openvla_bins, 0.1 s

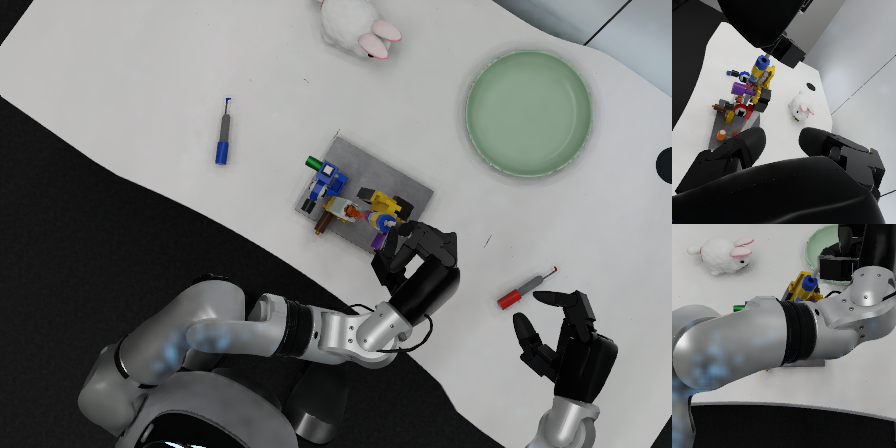R 238 100 1073, -60 -66 45, 50 -75 -44, 28, tips -10 56 134, -11 92 132, -47 33 64. L 82 5 1070, -33 -81 49, 94 -26 20, 15, tips 4 70 123, 6 92 129, 44 39 55. Camera 1392, 0 -7 -100

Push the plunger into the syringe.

128 128 128 128 128 128 92 128 128 128 128 128 128 128 128 128 128 128 130 128 128 128 0 128 128 128 128 128 128 128 128 128
